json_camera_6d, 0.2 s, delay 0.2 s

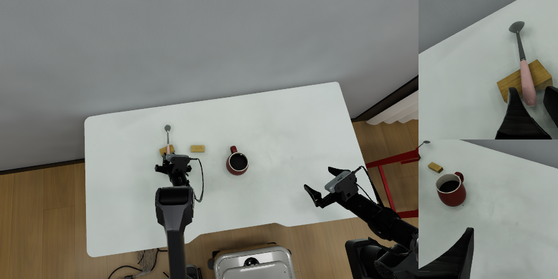R 358 129 913, -46 -41 79, 83 -52 21, 99. L -163 68 1143, -35 -62 70, 87 6 49, 31. Camera 1159, 2 -28 -96
{"right": {"position": [0.358, 0.129, 0.913], "rotation": [-0.323, -0.748, -0.580, 0.826, -0.522, 0.213], "gripper": 0.099}, "left": {"position": [-0.163, 0.068, 1.143], "rotation": [0.347, -0.782, -0.518, 0.871, 0.063, 0.487], "gripper": 0.031}}

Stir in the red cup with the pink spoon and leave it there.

{"right": {"position": [0.358, 0.129, 0.913], "rotation": [-0.324, -0.747, -0.580, 0.825, -0.523, 0.213], "gripper": 0.100}, "left": {"position": [-0.167, 0.066, 1.147], "rotation": [0.343, -0.779, -0.525, 0.875, 0.063, 0.479], "gripper": 0.030}}
